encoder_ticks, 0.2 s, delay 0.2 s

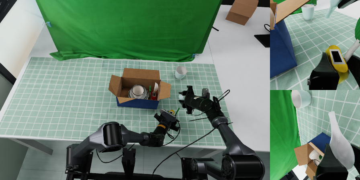R joints 4 74 -43 34 27 55, 332 -221 153, 62 30 -73, -74 -10 -67, 37. L joints -77 126 -74 -72 -44 45, 263 -178 59, 78 -46 -42, -51 -86 -1, 42. Camera -121 29 938, 52 1 -85, 6 -100 3
2093,2893,1556,2439,2356,2674,37,1176,3479,1210,1225,1543,2558,42

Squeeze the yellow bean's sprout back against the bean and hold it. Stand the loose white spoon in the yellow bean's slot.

2101,2886,1442,2449,2606,3079,31,1178,3527,1209,1311,1488,2456,35
